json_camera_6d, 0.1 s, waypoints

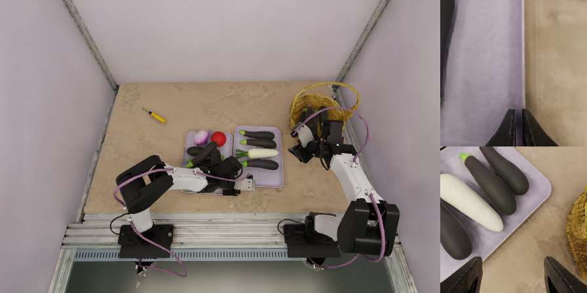R 294 -1 938, -34 -9 93, 75 -62 22, 51. L 90 157 984, 60 23 77, -6 97 -24, 9. Camera 954, -1 -49 -87
{"right": {"position": [0.294, -0.001, 0.938], "rotation": [-0.560, -0.779, -0.282, 0.754, -0.621, 0.217], "gripper": 0.051}, "left": {"position": [0.090, 0.157, 0.984], "rotation": [0.797, -0.099, -0.596, -0.059, 0.969, -0.240], "gripper": 0.009}}

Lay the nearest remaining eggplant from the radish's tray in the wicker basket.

{"right": {"position": [0.248, 0.041, 0.935], "rotation": [-0.853, -0.340, -0.396, 0.299, -0.940, 0.163], "gripper": 0.052}, "left": {"position": [0.084, 0.163, 0.987], "rotation": [0.807, -0.103, -0.581, -0.067, 0.962, -0.264], "gripper": 0.002}}
